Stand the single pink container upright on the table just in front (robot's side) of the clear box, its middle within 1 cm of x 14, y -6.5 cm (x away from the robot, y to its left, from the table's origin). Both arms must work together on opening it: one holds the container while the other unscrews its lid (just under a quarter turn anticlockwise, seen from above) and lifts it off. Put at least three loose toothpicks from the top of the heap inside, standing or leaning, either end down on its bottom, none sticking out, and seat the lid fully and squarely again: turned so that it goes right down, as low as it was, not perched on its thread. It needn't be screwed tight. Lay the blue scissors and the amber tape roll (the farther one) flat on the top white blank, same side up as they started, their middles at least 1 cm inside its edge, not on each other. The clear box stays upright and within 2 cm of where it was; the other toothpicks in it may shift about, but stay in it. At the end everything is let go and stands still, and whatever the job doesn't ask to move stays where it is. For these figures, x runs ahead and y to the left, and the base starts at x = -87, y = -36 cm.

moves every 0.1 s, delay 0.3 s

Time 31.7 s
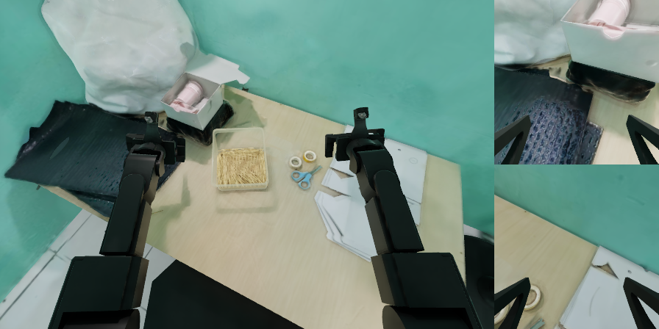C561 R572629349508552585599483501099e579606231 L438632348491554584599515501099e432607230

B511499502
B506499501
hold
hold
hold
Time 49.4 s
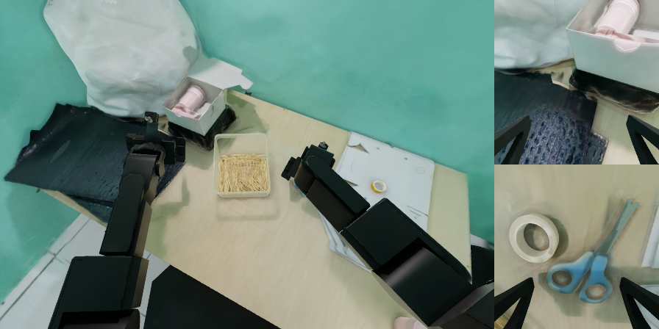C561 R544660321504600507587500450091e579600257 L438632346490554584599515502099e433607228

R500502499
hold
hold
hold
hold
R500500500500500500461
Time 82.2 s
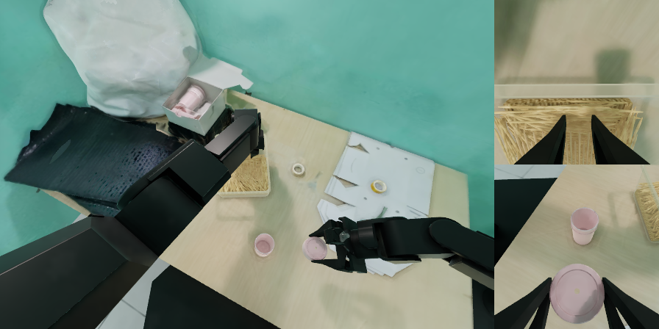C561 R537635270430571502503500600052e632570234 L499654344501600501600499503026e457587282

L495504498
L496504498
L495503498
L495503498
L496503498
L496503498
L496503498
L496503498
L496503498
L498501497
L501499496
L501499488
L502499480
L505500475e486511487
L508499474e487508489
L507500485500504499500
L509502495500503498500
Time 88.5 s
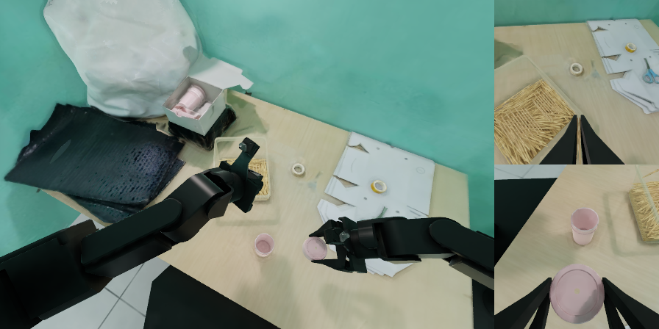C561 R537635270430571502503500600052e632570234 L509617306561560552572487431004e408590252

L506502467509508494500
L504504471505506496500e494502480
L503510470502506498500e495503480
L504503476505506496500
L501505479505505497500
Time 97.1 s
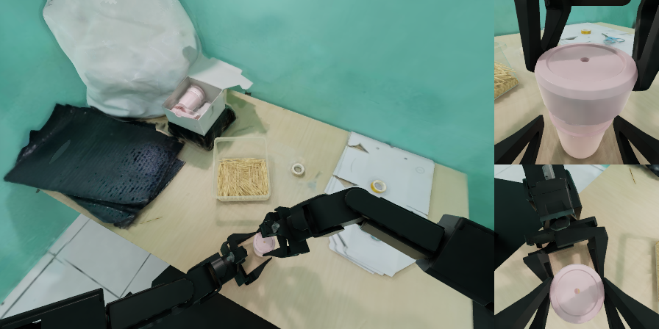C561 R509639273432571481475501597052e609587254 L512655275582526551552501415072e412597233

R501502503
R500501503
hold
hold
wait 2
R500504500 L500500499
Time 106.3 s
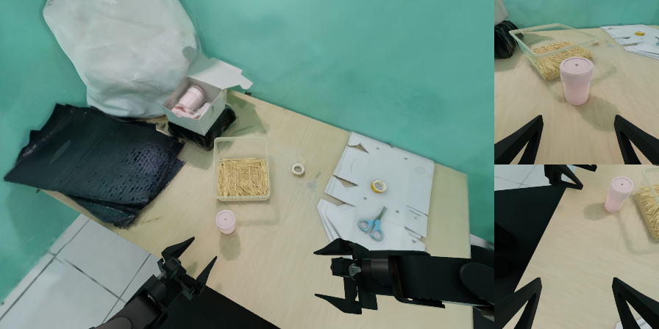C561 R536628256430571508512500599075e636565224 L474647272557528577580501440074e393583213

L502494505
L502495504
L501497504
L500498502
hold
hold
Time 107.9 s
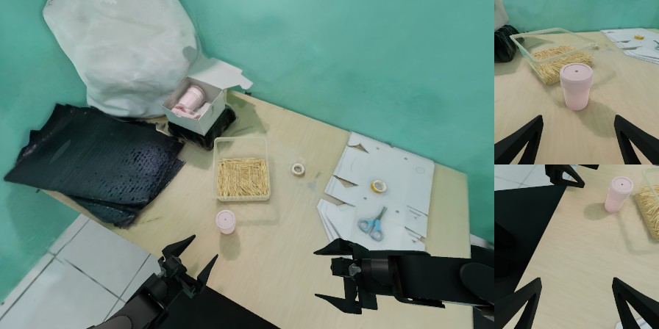C561 R536628256430571508512500599075e636565224 L475645273558526577580500440074e393583213

hold
hold
hold
hold
hold
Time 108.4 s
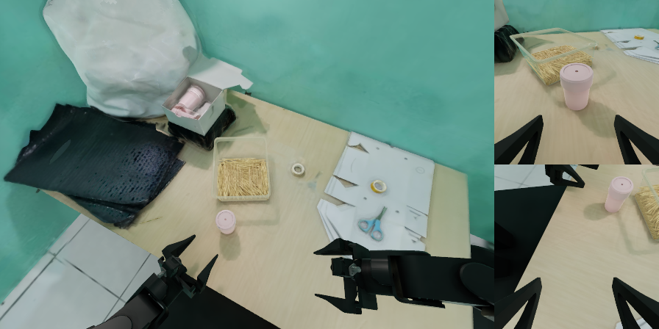C561 R536628256430571508512500599075e636565224 L475645273558526577580500440074e393583213

done
